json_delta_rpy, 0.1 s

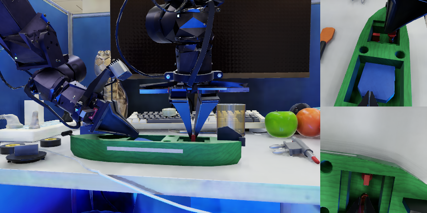R 373 -70 52, 24 -3 -97, -6 -100 2, 5. L 405 35 48, -1 -87 -49, -100 0 2, 0. Camera -33 -16 111, 100 0 -4, 0 -100 0

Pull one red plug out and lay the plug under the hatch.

{"right": {"grip": 0.00}, "left": {"position": {"x": 0.0, "y": 0.1, "z": 0.7}}}
